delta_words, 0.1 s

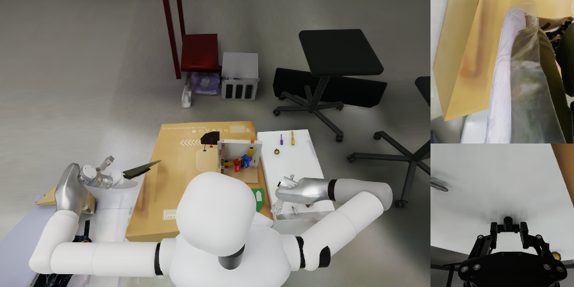R 339 1225 560, 22 91 36, -86 0 51, 32. L -406 1137 527, 47 86 21, 83 -51 23, 70. Camera 1250, -1 83 56, 100 1 0

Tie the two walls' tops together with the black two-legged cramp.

R right 2 down 7 away 2 tipaway 0 open 1 L right 0 tipaway 0
